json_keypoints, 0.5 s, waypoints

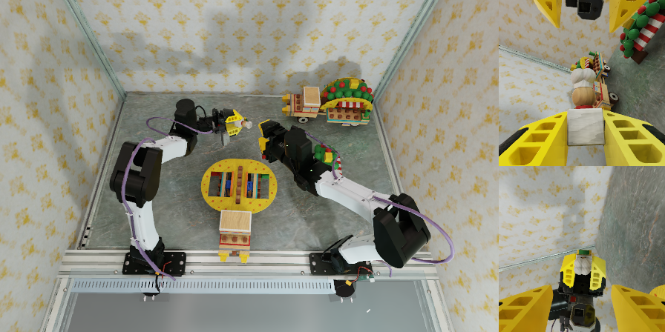R 360 -45 241, 80 54 -26, -28 -4 -96, 53. L 425 31 216, 16 -99 -4, -41 -3 -91, 27. Camera -165 3 954, 49 -1 -87, 0 -100 1
{"right": {"points": [263.6, -109.7, 272.3, 369.7, -43.0, 276.2, 349.3, -46.0, 206.6]}, "left": {"points": [405.7, 149.2, 220.4, 415.1, 30.1, 194.5, 434.2, 31.5, 237.0]}}

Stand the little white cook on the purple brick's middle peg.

{"right": {"points": [263.7, -110.7, 270.6, 369.5, -43.6, 275.8, 349.3, -45.7, 206.0]}, "left": {"points": [413.3, 139.0, 223.7, 421.5, 19.3, 213.0, 426.9, 19.6, 232.2]}}
